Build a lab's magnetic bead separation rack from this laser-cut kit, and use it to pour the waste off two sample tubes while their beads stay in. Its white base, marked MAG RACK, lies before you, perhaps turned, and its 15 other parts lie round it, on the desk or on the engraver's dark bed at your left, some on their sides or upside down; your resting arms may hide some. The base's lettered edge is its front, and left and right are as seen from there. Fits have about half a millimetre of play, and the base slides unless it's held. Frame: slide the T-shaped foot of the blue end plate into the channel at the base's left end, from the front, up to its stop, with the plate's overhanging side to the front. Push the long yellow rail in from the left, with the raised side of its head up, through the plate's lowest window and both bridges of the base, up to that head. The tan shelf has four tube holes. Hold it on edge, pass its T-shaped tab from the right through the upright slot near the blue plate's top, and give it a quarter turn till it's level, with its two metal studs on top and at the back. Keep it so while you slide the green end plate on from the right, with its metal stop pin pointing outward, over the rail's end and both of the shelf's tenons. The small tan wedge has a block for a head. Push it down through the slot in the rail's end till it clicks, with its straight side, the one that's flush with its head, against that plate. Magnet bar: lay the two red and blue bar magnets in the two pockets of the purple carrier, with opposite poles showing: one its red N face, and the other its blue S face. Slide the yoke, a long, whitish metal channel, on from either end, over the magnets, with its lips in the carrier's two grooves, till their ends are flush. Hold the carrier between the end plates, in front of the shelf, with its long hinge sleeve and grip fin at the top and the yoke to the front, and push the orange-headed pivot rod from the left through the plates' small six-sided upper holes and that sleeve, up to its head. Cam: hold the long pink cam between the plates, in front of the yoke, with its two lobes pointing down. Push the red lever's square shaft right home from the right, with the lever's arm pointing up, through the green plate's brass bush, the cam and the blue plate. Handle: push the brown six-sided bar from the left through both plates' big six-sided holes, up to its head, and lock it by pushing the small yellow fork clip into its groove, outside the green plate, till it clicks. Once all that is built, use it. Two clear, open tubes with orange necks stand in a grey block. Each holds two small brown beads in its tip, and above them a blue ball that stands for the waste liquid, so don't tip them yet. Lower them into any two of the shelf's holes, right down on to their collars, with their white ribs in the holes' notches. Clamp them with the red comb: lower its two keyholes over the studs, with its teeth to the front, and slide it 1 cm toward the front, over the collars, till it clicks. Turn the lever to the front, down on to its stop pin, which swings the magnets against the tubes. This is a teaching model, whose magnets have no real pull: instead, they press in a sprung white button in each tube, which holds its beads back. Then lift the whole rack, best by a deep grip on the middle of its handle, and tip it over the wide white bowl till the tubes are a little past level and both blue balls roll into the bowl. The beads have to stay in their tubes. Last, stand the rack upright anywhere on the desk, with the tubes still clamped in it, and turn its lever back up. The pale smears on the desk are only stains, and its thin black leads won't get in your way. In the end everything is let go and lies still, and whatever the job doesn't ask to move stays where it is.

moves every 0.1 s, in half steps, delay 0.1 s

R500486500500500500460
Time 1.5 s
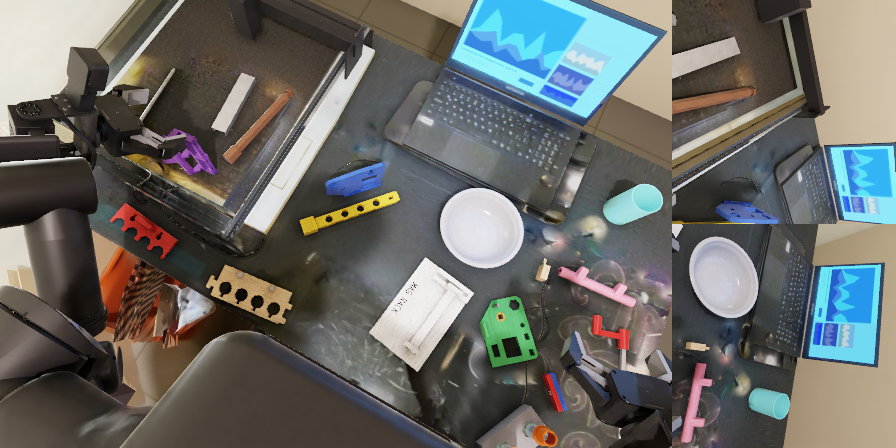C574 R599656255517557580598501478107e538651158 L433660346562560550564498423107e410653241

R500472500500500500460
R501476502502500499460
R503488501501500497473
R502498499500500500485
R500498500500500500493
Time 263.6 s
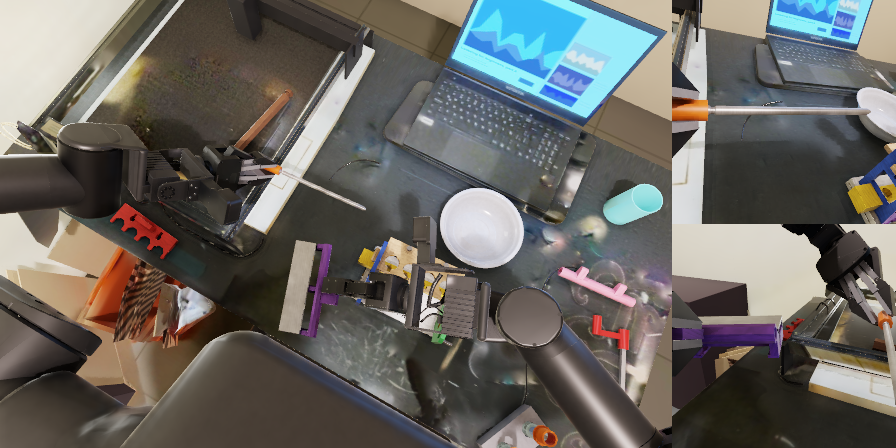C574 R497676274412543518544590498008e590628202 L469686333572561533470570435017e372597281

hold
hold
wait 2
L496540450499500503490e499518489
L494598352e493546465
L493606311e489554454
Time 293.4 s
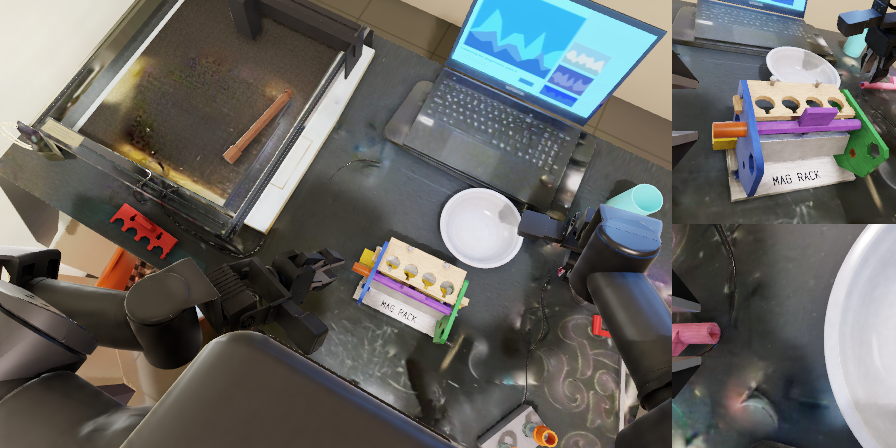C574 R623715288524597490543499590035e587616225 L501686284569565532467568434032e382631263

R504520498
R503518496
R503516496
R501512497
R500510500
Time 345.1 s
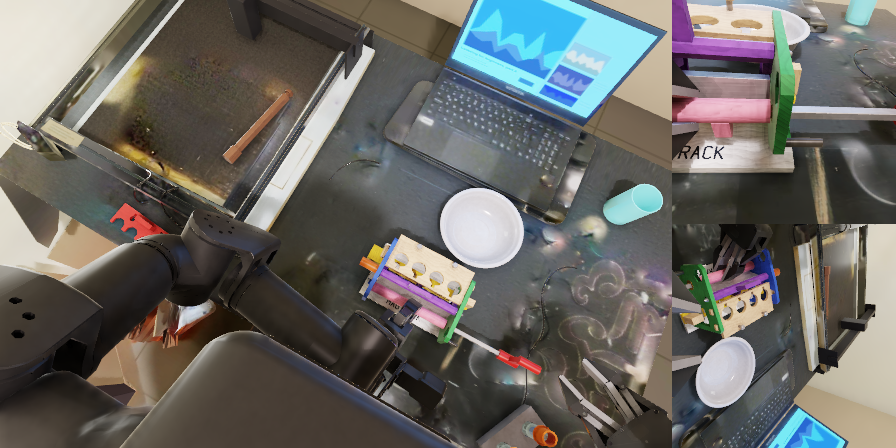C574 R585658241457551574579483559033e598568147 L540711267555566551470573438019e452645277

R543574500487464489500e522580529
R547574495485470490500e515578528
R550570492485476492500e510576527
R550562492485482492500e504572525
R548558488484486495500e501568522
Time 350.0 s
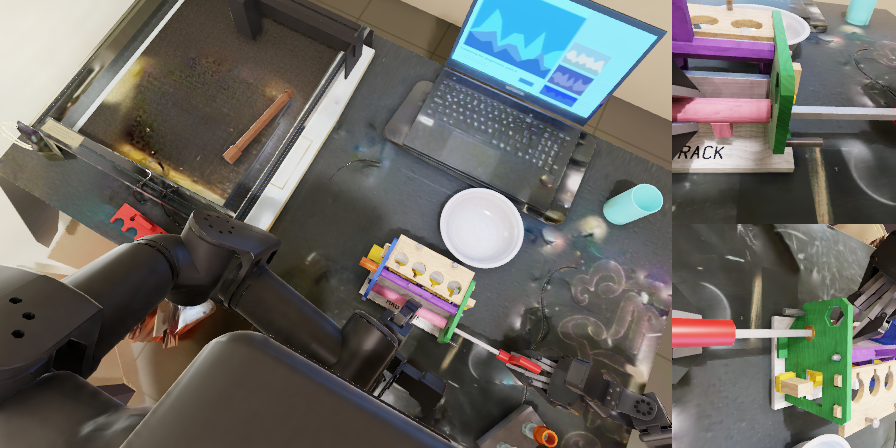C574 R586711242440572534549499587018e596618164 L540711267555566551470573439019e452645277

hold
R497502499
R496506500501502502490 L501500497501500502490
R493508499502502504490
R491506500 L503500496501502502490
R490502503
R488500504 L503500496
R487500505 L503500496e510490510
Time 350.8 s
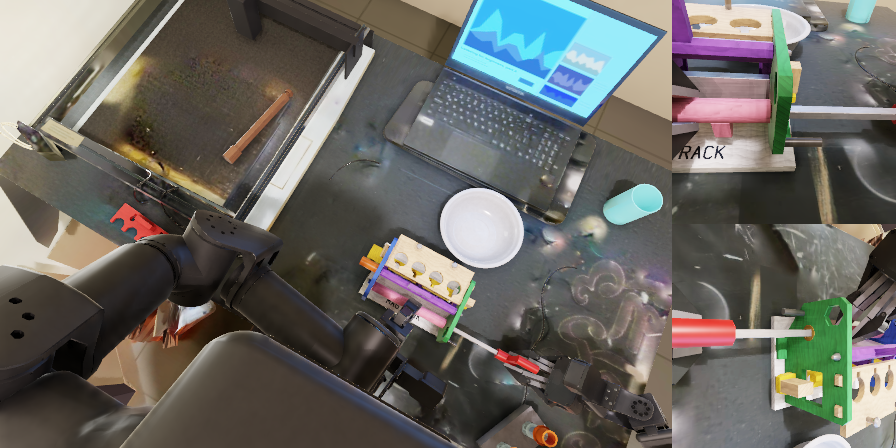C574 R585712242439571535549500587018e596619165 L540711268555566551468573440019e453645277

R487500505 L503500496e513490511
R488500507 L504498498
R486500508 L503498496
R485500506 L502498495
R483500507 L502498495
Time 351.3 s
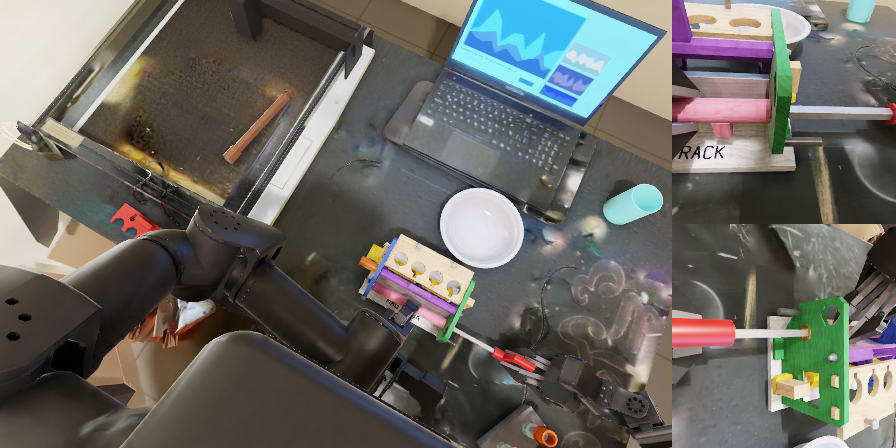C574 R584712243440572535550500587018e596618164 L540711268554566551468573440019e454644279

R483500507 L502500495
R485498506 L502500495e509492509
R485498506 L503498494e512490510
R483500507 L504498495
R481500508 L504498495
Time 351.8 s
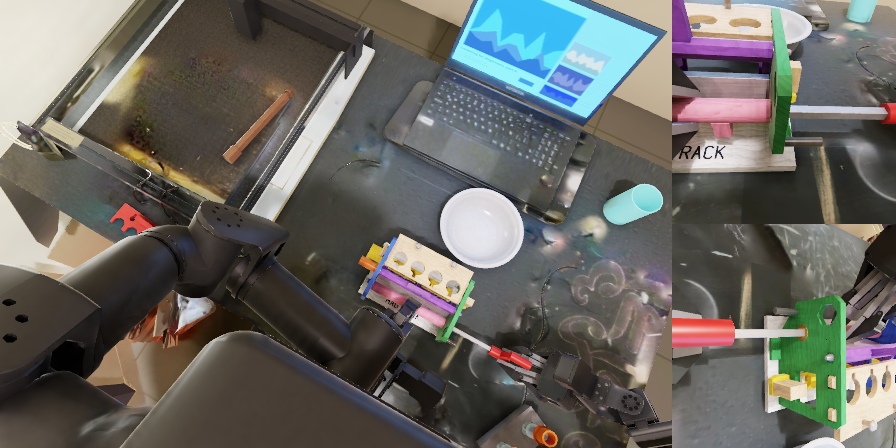C574 R582712244440572535550500587018e596618164 L540711268554566552468573440019e455642280

R483498507 L503500494
R483498507 L503500494
R483498507 L503498494
R485498506 L503498494
R483498507 L503500494e511492508
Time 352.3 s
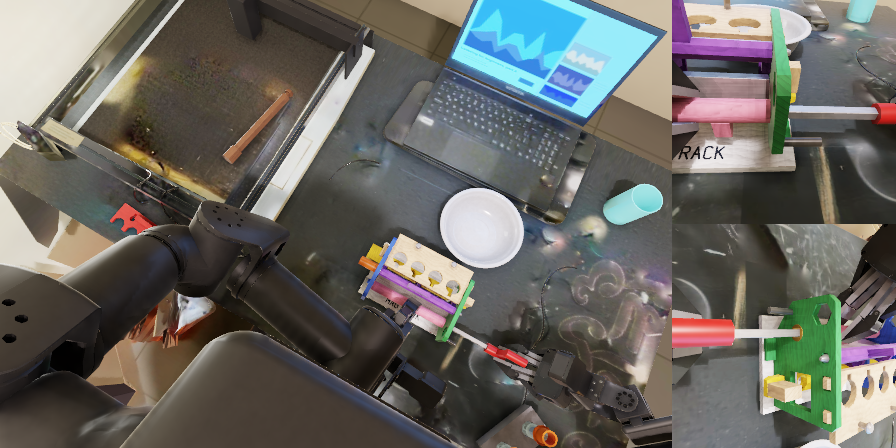C574 R581712245440572535550500587018e596619164 L540711268554566552468573440019e455642280

R481500508 L503500494e512490510
R480498509 L506498494
R478498509 L503498494
R478500509 L503498494
R478500509 L503500494
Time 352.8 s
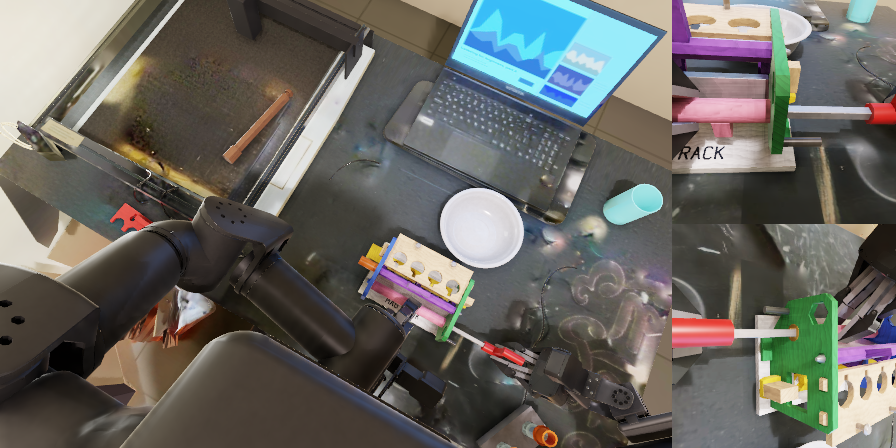C574 R579712246440572535550500587018e596619164 L540711268554566552468573440019e456641281

R480498509 L503500494
R500500500500500500490 L500500500500500500490
hold
hold
hold
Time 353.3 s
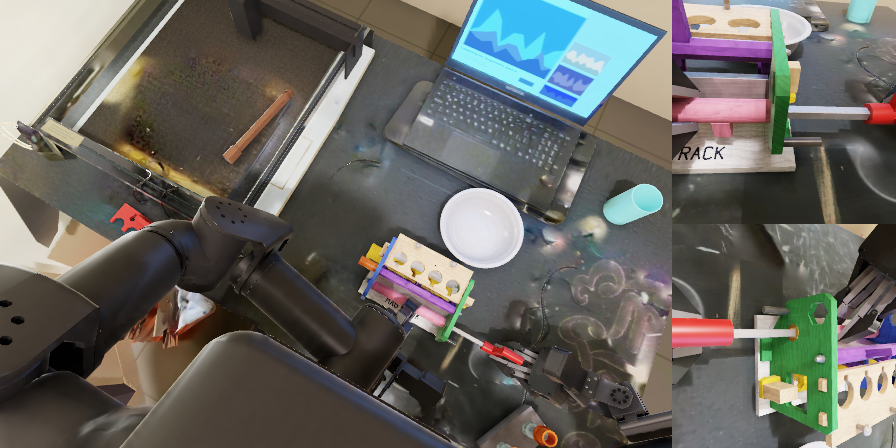C574 R579712246440572535550500587018e596619164 L540711268554566552468573440019e456641281

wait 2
R489500506
R482500509
R478494509503496505490
R500500500500500500490
R500500500
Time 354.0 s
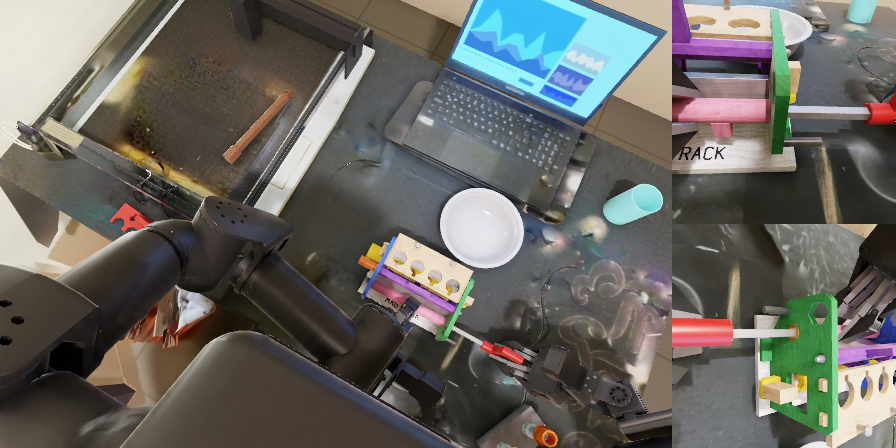C574 R579712246440573534550500587018e596619165 L540711268554566552468574440019e456641281

hold
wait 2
R502500499
R504500498
R507500496501498502490 L501500497498500501490
R509500495
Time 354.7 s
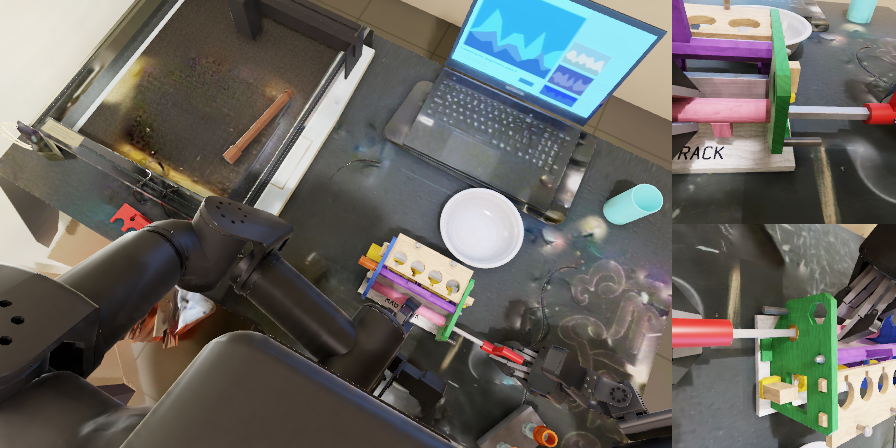C574 R579712246441573534550500587018e596618165 L540711268554566552468573440019e456641281

R507500496
R505500497 Le506490511
R505500497 Le506490511
R506500499
R506500499
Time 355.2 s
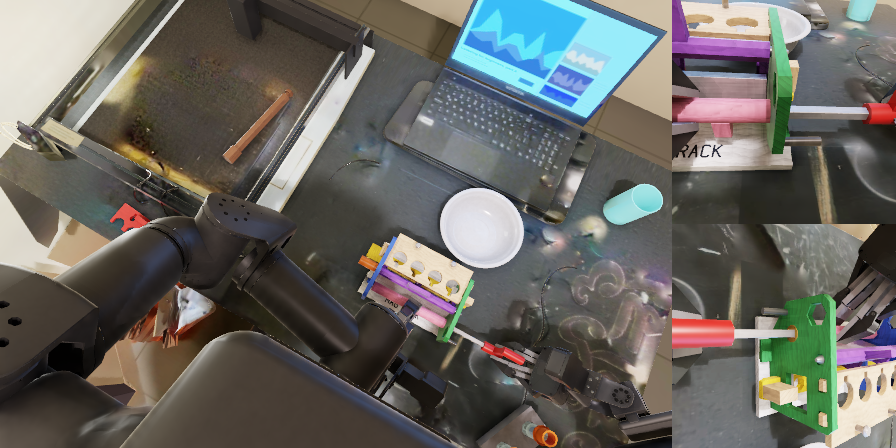C574 R579712246439572534549500587018e596619165 L540711268554567551468572439019e458640282

R505500497
R505500497
R504500500
R504500500
R504500498
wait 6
L498500501500502500490
hold
hold
hold
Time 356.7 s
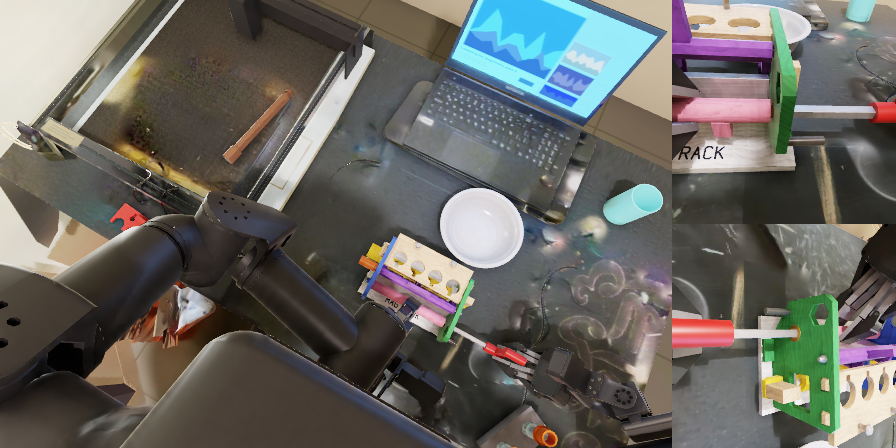C574 R580712246440572534549500587018e596619165 L540711268554567551467573440019e458639283

hold
R495500503
R491500505503500501490
R486500508
R481500510504498503490
R477498512
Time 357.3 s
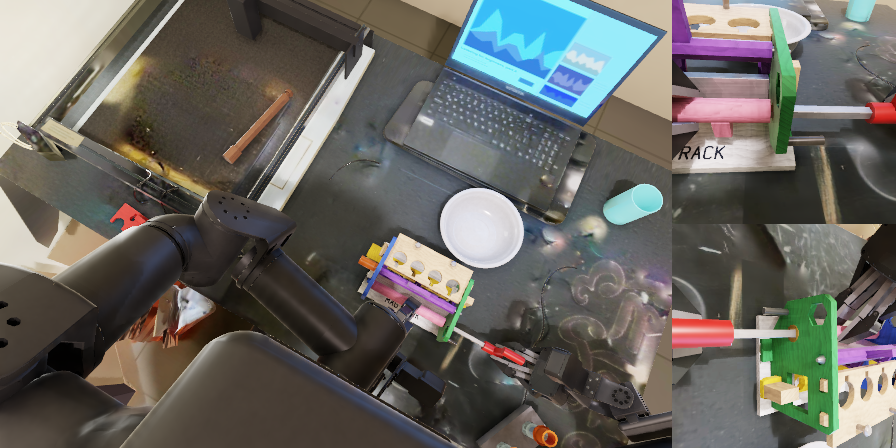C574 R579712246440572534549499587018e596619165 L540711268554567551467573440019e458639283

R475496513500498500490
R467490515
R500500500500500500490
R500500500
hold
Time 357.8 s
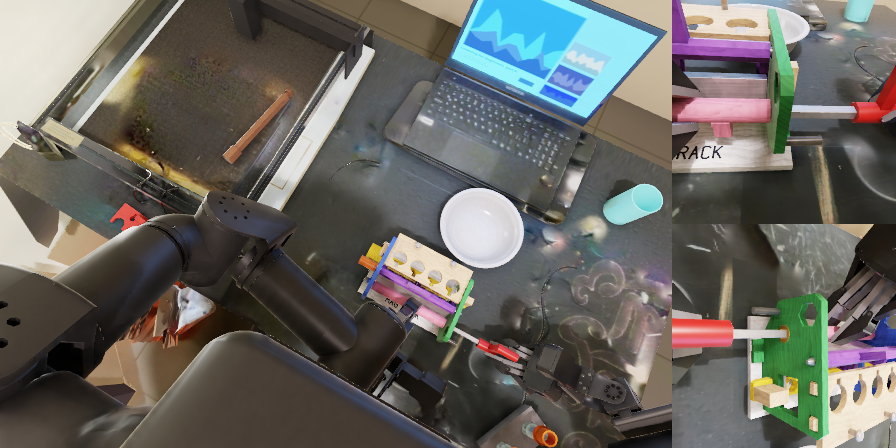C574 R577712247440573534549500587018e596619165 L540711268555567551467573440019e458639283

R497498504
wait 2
R501498502
R504498500502500499490
R508500498
R505500497
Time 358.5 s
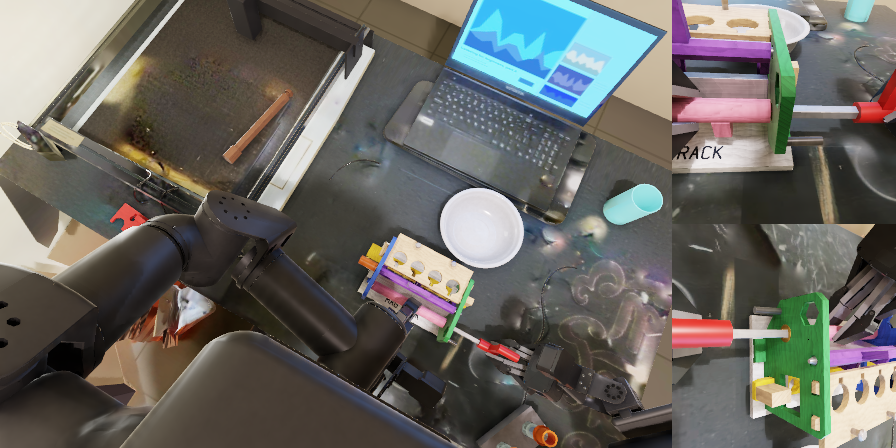C574 R577712247441573534549500587018e596619165 L540711268555566551467573440019e458639283

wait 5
R496500502
R494500506
R487498509
R482498512504498503490
R481496510506492508490
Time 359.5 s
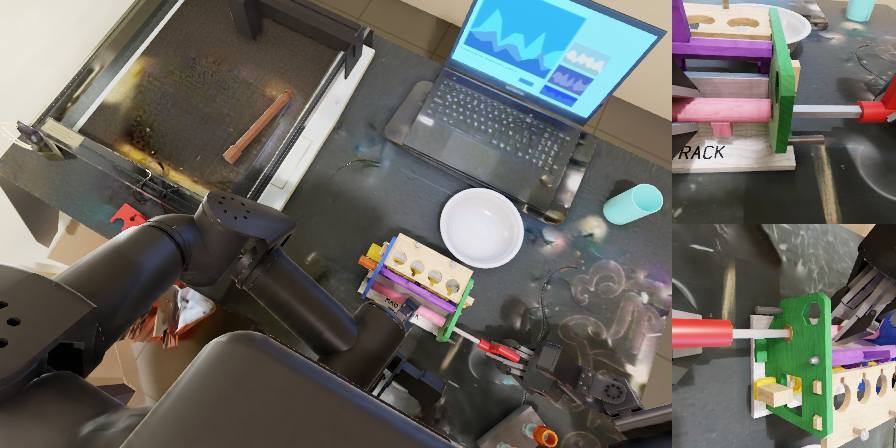C574 R577712247441573534549499587018e596618165 L540711268554567551467573440019e457639283

R481496510505494504490
R477498512499502498490
R479498511
R481498508501498502490
R481498510
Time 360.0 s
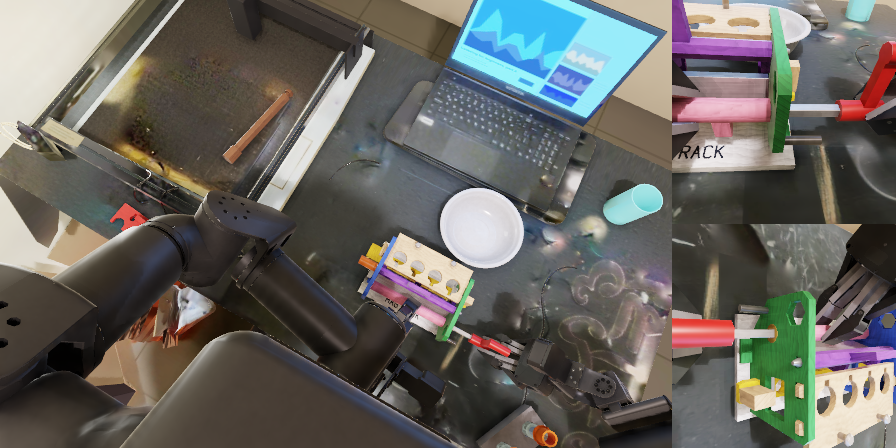C574 R574712250440572534548499587018e596620165 L540711268554567551467573440019e457639283

R482498509
R481498510
R481498510
R481498510
R488498507
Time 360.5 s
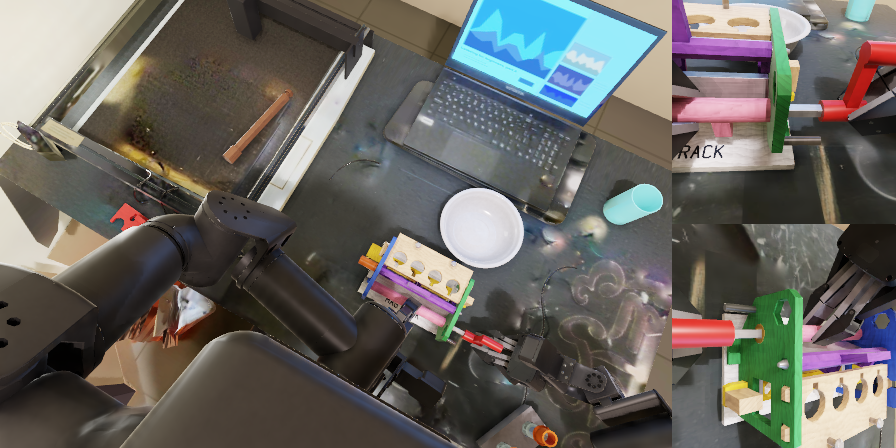C574 R570712252439572534548499588018e595621166 L540711268555567551467573440019e458639283

R488498507
R488498507
R486498508
R486498508
R486496508
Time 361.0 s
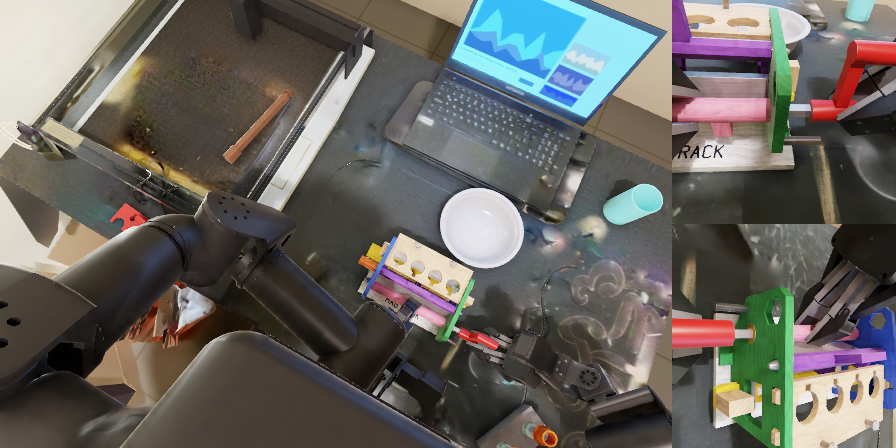C574 R568712253439572534548499588018e595621166 L540711268555567551467573440019e458639283

R491498505
R493498504
R495498503
R495498503
R495498503
R495498503
R495498503
R495498503
R496498502
R496498502
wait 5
L500500500498502501490
R496500500500502500490
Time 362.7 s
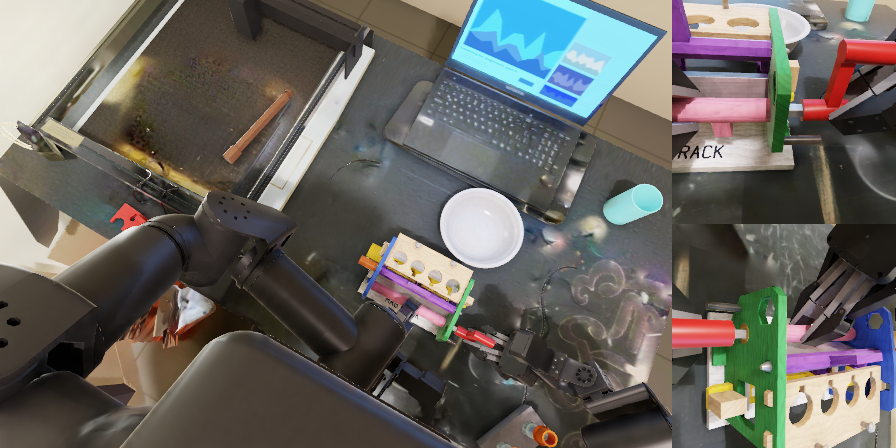C574 R567712253439572534548499588018e595622166 L540711268555567551467573440019e458639283

hold
hold
R499502498
R496502500
R495502503
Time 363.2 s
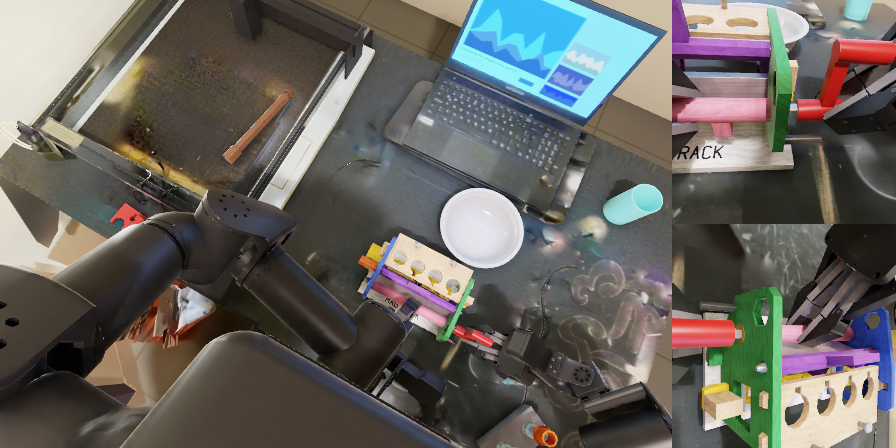C574 R566711254439572535548498588018e595622166 L540711268555567550467572440019e458639284

R493502504
R493502504 Le508492507
R493500504 Le508490507
R494500506
R494500506
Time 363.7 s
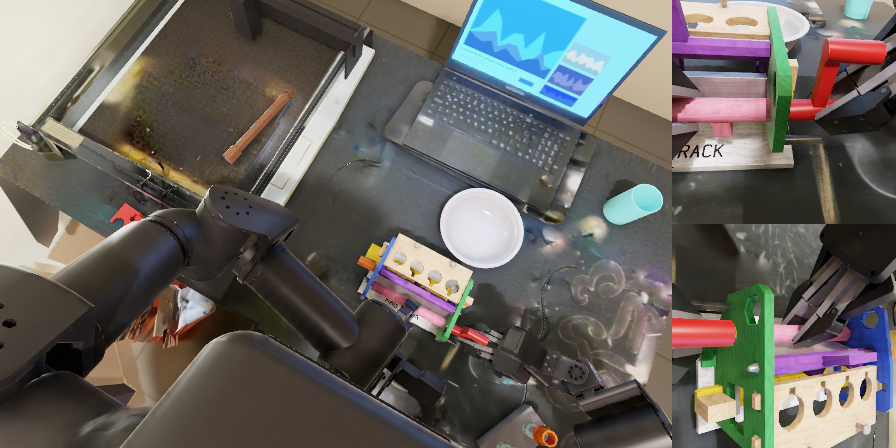C574 R564712254439572534548499588018e594622167 L540711268555567550466572439019e458638285

R492500506
R492500506
R494500506
R494500506
R492500506
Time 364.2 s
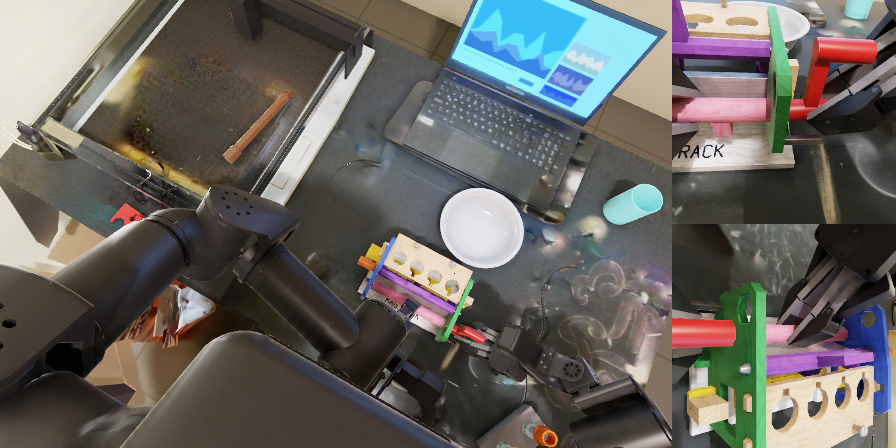C574 R563712255440572534548499587018e594622167 L540711268555567550466572439019e459638285

R488500507
R488500507
R500500500 L500500500
R500500500500500500490
hold
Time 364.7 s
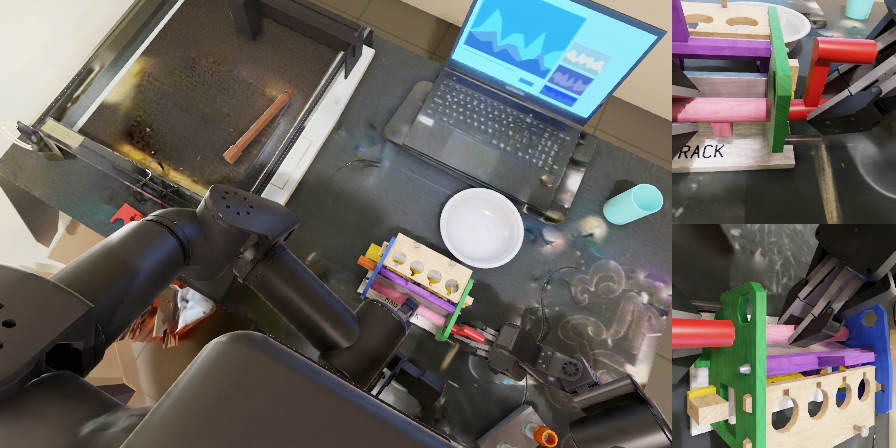C574 R562712256440572534548499587018e594623167 L540711268555567550466572440019e459638285

hold
hold
hold
L500500500500500500517
L500500500500500500517
L500500500500500500514
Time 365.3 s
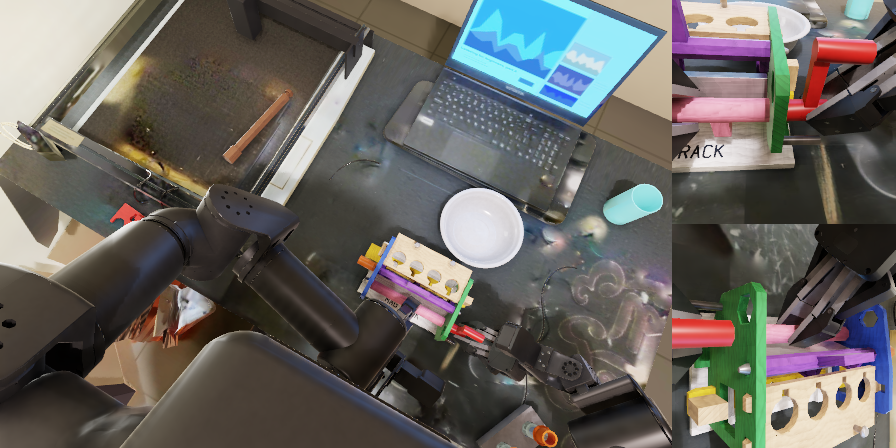C574 R562712256440572534548499587018e594622167 L540711268555567550467572439025e459638285

L500500500500500500505
hold
hold
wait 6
L484480486
L469460471
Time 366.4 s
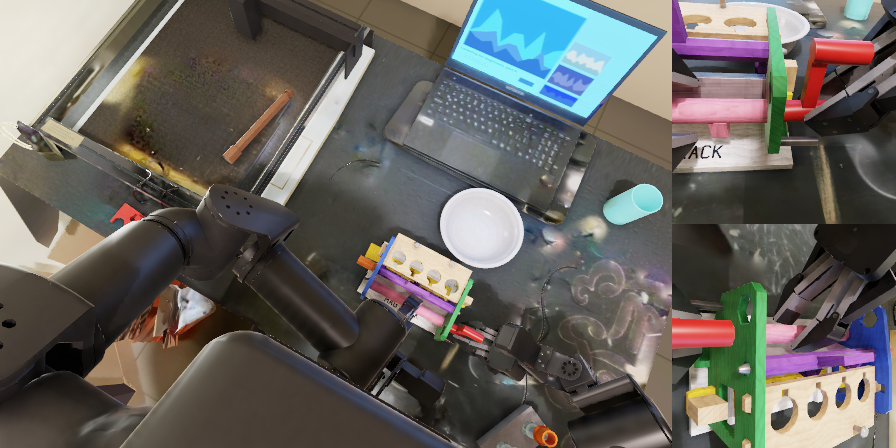C574 R562712256440572534548499587018e594623167 L539710268555567550467573440035e458638285

L469450480
L475446500
L480448522500498500511e483484527
L480456531500498500511e486474537
L491472530502500499508
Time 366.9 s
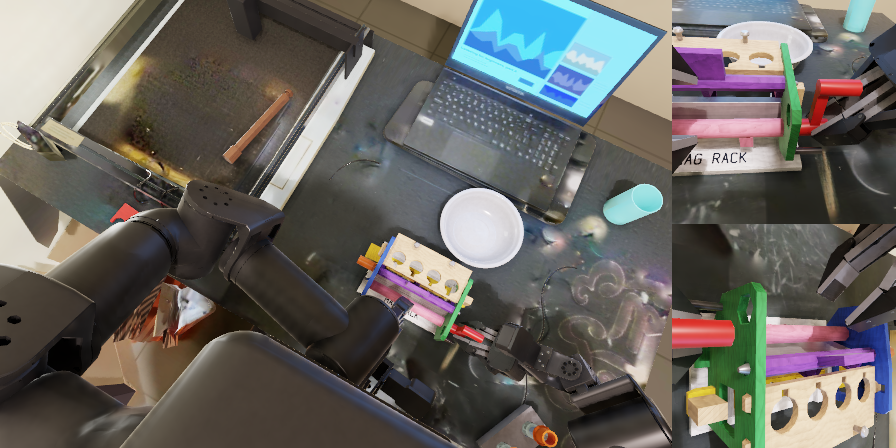C574 R562712256440572534548499587018e594623167 L532698267554568549466572439041e453639286

L499488514
hold
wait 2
L499500498497498499500e496502500
L499498498492494498500e488504499
L497494495482490496500e478510496
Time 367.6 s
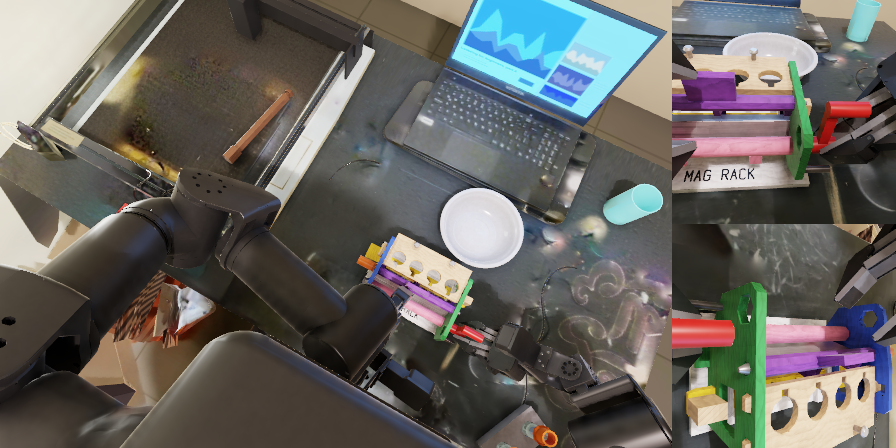C574 R562712256440572534548499587018e594623167 L532695269555568550467572438046e451637289

L496490493473486496500e467516493
L495484496468482495500e456520489
L492480502464478492500e445522486
L488476511462476488500e435522485
L483470523461474487500e427520482
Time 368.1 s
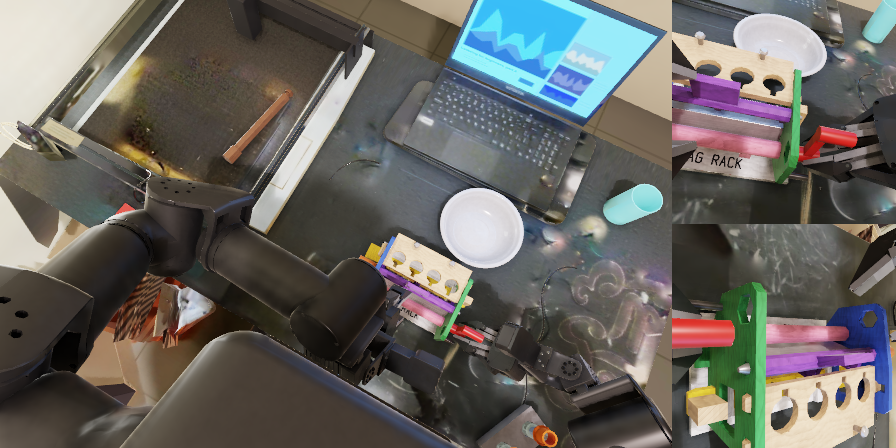C574 R562712256440572534548499587018e594623167 L531691268552577537480553418046e442640287

L475464534463474486500e423516480
L470460545466474484500e420512477
L461460555471474484500e416508474
L452458559476476485500e416502474
L444456561482478487500e418496473
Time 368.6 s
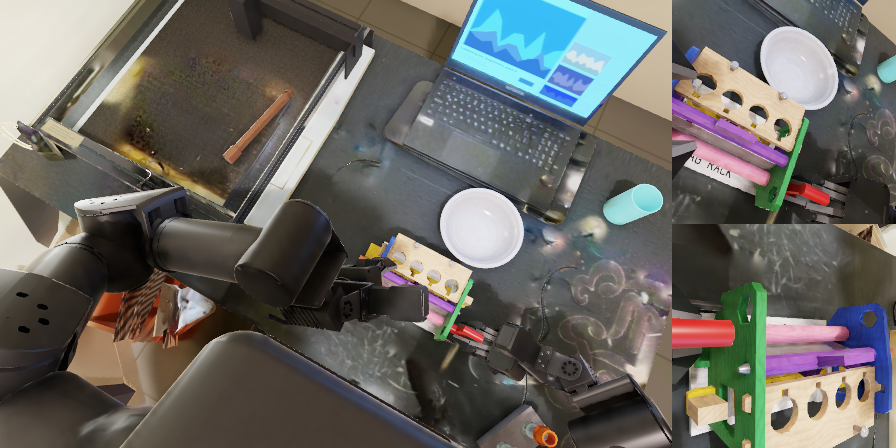C574 R562712256440572534548499587018e594623167 L525682277556579525503528404046e424643283

L443456562486482487500e421492474
L440458557492486489500e423486475
L440458553497486490500e430482478
L444462543498490492500e438480481
L450468533500494496500e448480483
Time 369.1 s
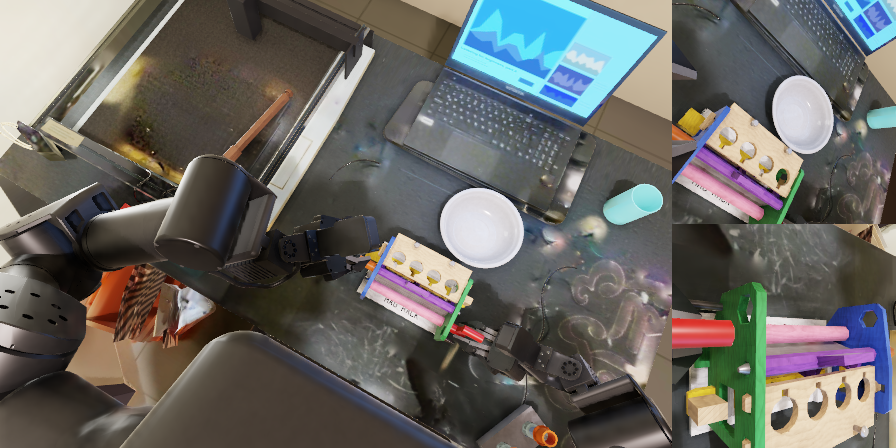C574 R562712256440572534548499587018e594623167 L511669292562575525519516403046e405640277

L458472527503494496500e459482488
L468480517e470486491
L481490508e483492493
L493496504e495496498
hold
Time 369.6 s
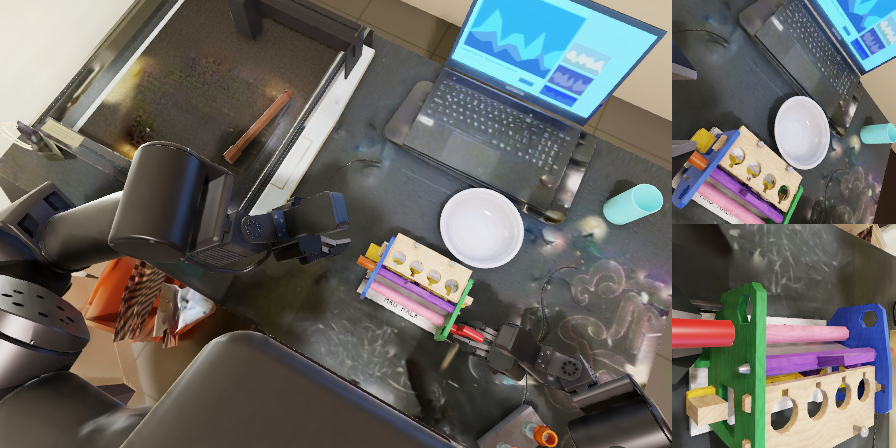C574 R562712256440572534548499587018e594623167 L503664297563573527522516404046e396637274

hold
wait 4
L492508515498496501500e494498497
L474528557493482504500e486498487
L443556605487466505500e479500473
L401582641480454506500e470502457
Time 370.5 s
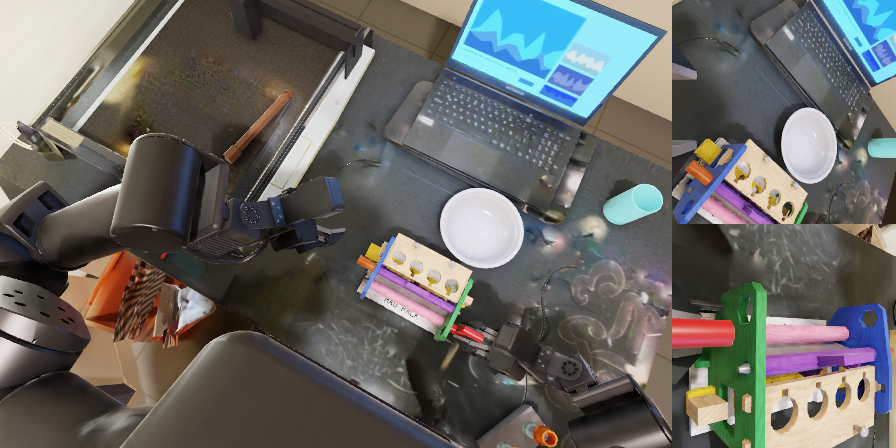C574 R562712256440572534548499587018e594623167 L499667305560575530530514406046e394636273

L352602651475446509500e466500448
L310608642476440510500e463496447
L284604617478442509500e463492447
L283592581481450510500e467490450
L313572549484460508500e474490459
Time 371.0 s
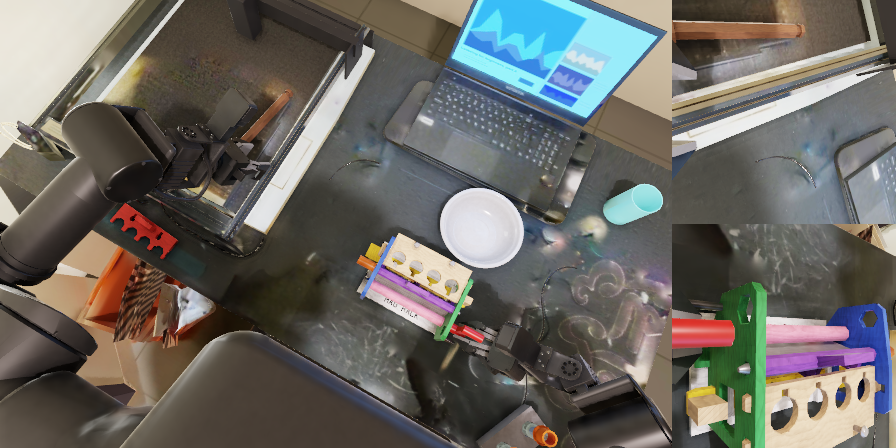C574 R562712256440572534548499587018e594623167 L457690340538584538570501428046e386635262

L380544521491476505500e484494474
L450520504496490502500e493498488
L491506496
hold
hold
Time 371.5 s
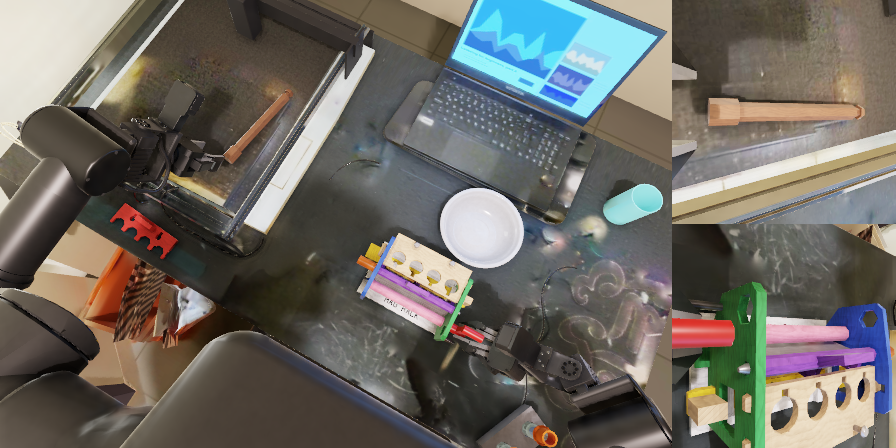C574 R562712256440572534548499587018e594623167 L436698345529588539579500439046e384634257

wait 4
L507518510e508504507
L519552524e521514523
L522562525e525514525
L515534510e515508515
L505506504
hold
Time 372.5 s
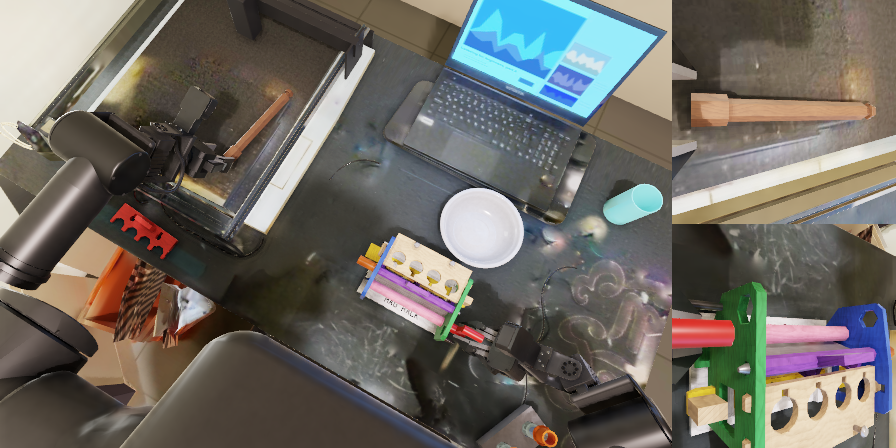C574 R562712256440572534548499587018e594623167 L439707348529588538580500439046e386636260

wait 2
L502508504
L503514505
L504512503
L504510503
L505512504
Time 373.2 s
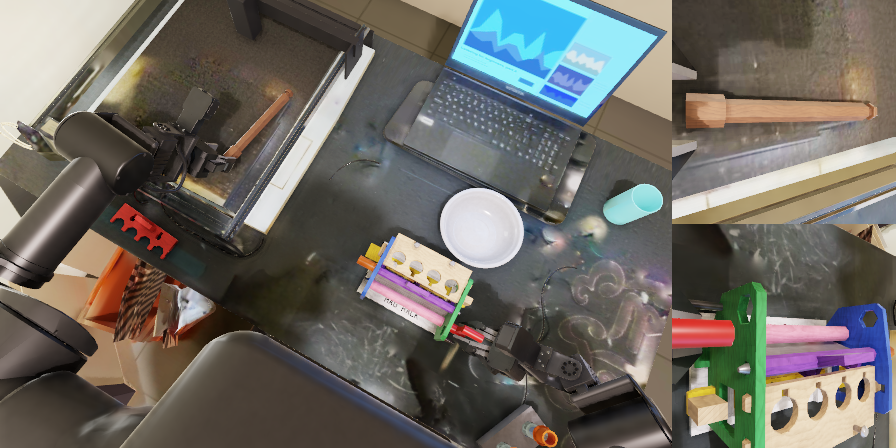C574 R562712256440572534548499587018e594623167 L440708349529587538580500439046e387637261

L505514504
L505512504
L505510504
L503508505
L503508505
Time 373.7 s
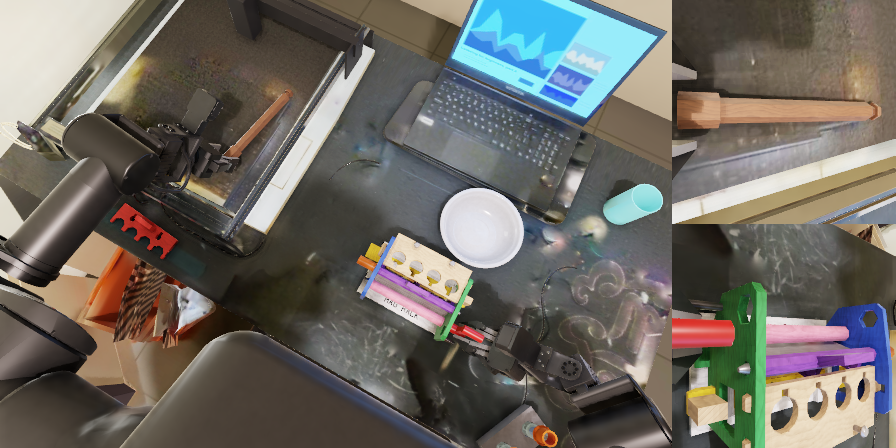C574 R562712256440572534548499587018e594623167 L441711350529588538580500439046e389637262

L503508505
L504508503
L504508503
L504510503
L504510503
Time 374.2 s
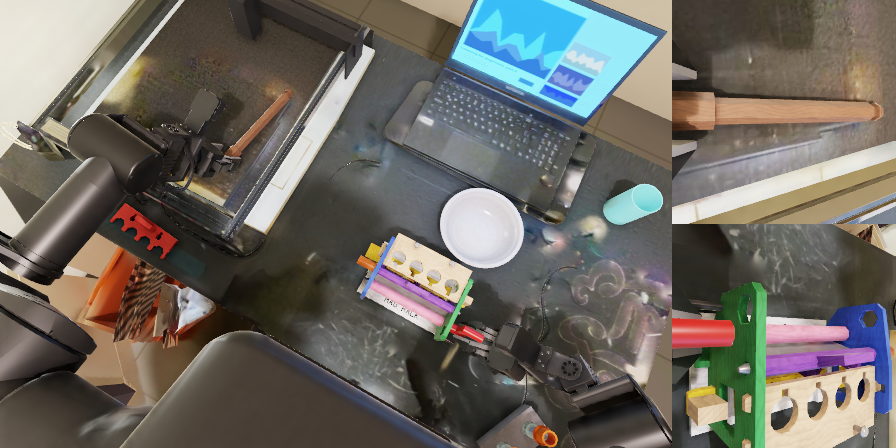C574 R562712256440572534548499587018e594623167 L441713351529587538580500439046e390638263

L504508503
L502506504
L502506504
L502508504
L503506501
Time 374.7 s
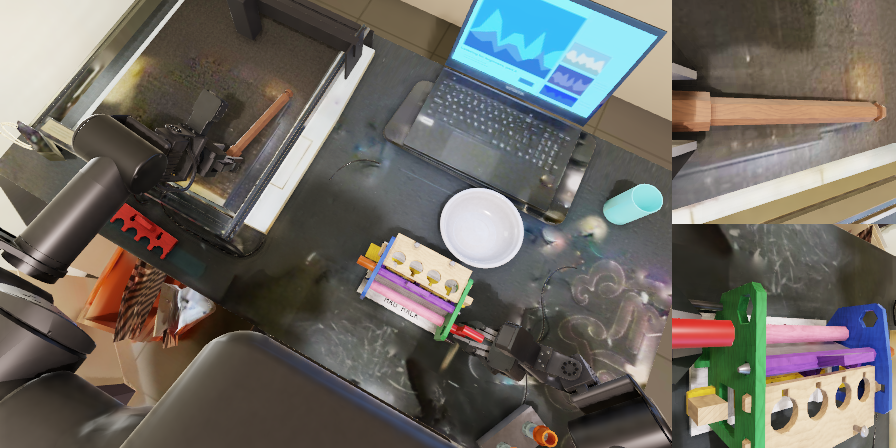C574 R562712256440572534548499587018e594623167 L442715352529587538580500439046e391638263

L503502501498500501460
L500500500500502500460
L500500500500500500465
L497502499501500502470
L498502501501500502470
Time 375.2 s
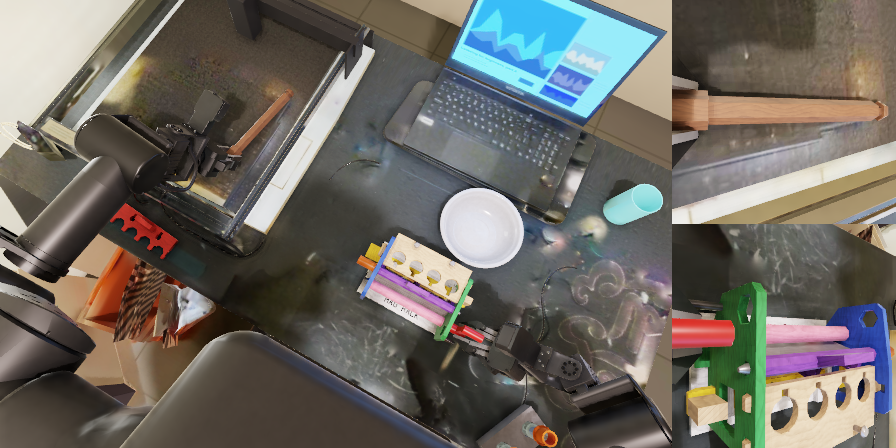C574 R562712256440572534548499587018e594623167 L442715352530588538579500439030e391638264

L498500501500500500470
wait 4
L500470500
L500440500
L499452507
L498484505
hold
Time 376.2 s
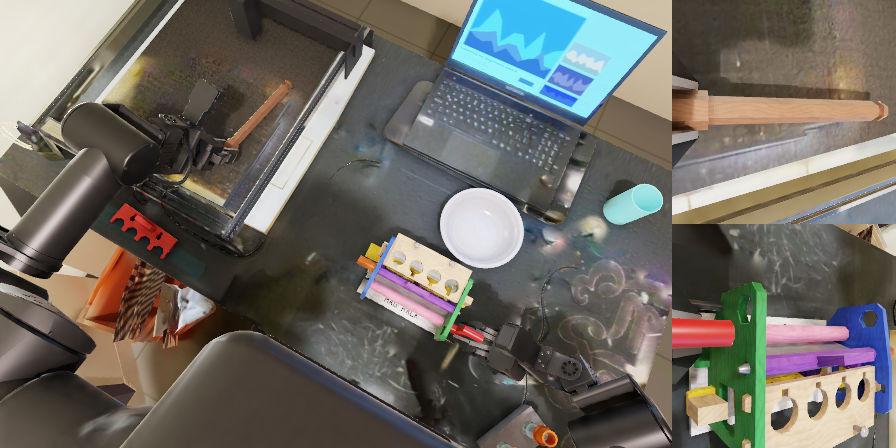C574 R562712256440572534548499587018e594623167 L442708352530587538579500439030e389637264

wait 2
L500500500503502501490e499500498
L501494506507504501490e496500493
L503488514515508499490e491498487
L506480520521514498490e486496478
L506474515526520498490e483496473
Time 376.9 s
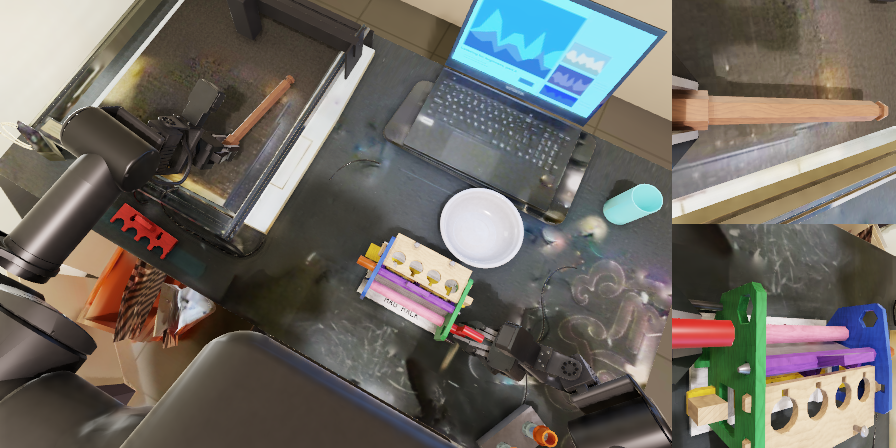C574 R562712256440572534548499587018e594623167 L443706355532584544576504436030e388637262

L512466510530526497490e479494466
L520462496532534501490e476490463
L532460479531542504490e475488461
L539460459531550506490e474484459
L544464438529556507490e473482458
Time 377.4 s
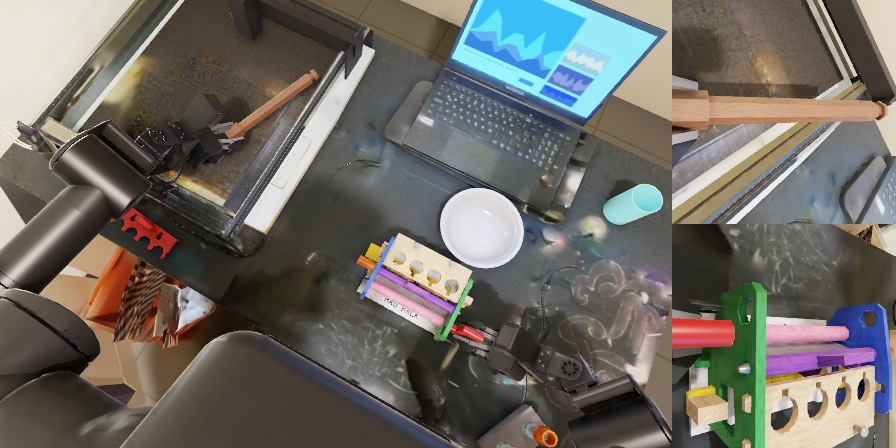C574 R562712256440572534548499587018e594623167 L449695355548569554553526419030e383635253

L547474414524560512490e473480458
L544484395522562516490e474478459
L540494384518564517490e476476463
L528504379513562520490e478476467
L516510381510556519490e480476470
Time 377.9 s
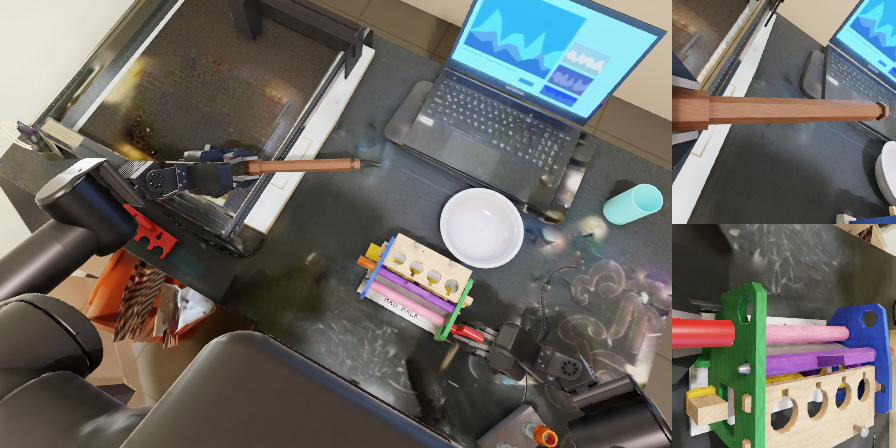C574 R562712256440572534548499587018e594623167 L461689331566567535498548412030e377630244

L507514390508550519490e483478473
L499516405505542518490e487482480
L497512431502530512490e490486485
L495508460502516508490e494492492
L497502486502506504490e497496495
